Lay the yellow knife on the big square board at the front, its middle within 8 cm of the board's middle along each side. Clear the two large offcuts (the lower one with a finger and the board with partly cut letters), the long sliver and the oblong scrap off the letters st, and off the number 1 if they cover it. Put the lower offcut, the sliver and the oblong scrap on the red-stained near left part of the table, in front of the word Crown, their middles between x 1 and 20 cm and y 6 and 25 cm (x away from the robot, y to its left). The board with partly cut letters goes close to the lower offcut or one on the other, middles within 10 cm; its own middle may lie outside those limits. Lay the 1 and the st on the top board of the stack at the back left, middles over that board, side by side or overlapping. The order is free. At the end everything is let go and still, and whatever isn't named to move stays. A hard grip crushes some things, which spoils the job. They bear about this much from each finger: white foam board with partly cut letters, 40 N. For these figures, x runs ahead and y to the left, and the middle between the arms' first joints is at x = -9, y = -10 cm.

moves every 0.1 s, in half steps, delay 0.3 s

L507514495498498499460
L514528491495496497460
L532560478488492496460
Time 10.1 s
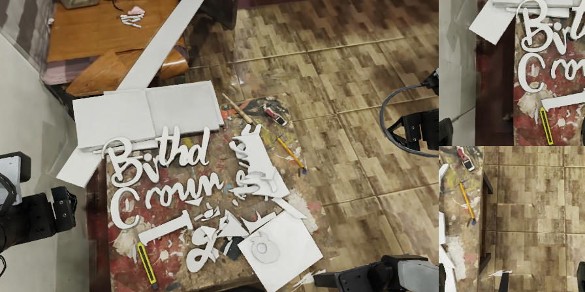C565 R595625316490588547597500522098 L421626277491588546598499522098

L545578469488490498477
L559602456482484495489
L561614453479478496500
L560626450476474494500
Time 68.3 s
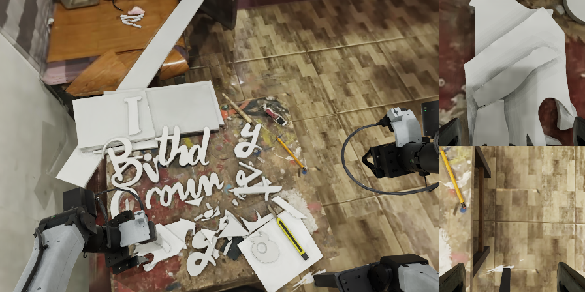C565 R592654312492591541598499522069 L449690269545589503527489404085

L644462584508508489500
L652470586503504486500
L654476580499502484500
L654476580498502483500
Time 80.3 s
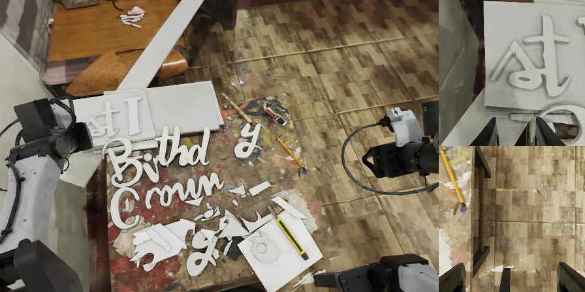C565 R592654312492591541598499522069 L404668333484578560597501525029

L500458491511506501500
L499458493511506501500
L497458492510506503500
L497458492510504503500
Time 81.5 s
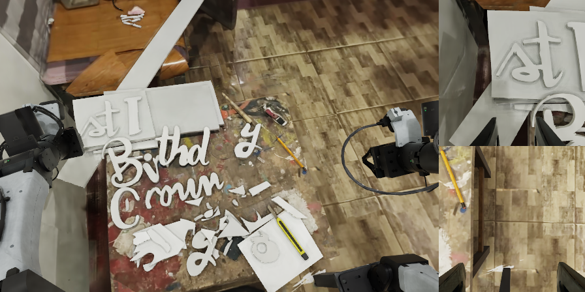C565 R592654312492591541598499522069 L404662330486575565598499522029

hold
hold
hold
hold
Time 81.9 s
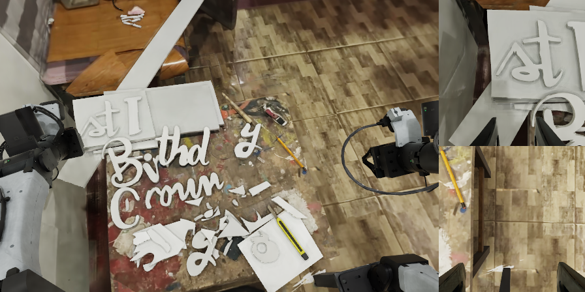C565 R592654312492591541598499522069 L404662330486575564598499522029

hold
hold
hold
hold
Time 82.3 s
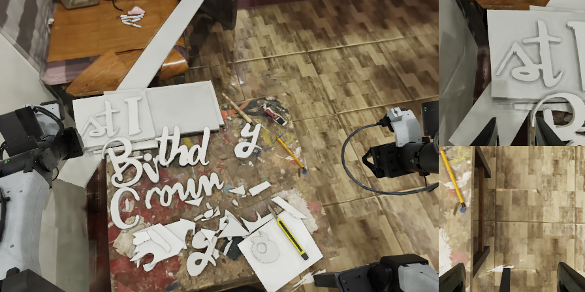C565 R592654312492591541598499522069 L404662330486575565598499522029

hold
hold
hold
hold
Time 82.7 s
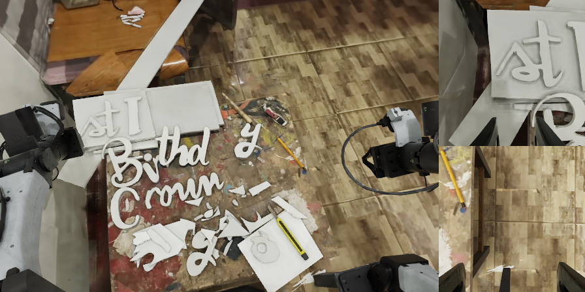C565 R592654312492591541598499522069 L404662330486575565598499522029

done
